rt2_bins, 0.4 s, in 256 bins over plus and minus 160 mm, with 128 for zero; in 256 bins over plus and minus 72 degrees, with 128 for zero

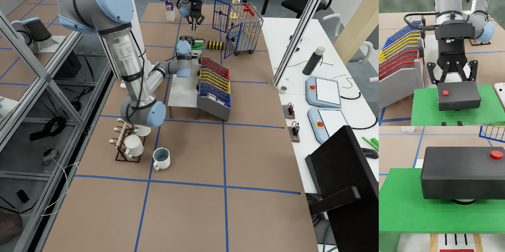R 343 25 170, 1 71 -71, 100 -1 0, 55. L 377 167 299, -6 -77 -64, -100 9 0, 16. Camera 436 -1135 1007, -4 57 -82, 100 7 0

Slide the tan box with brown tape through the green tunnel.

0 126 101 134 128 128 119 212 151 82 141 136 127 119 209
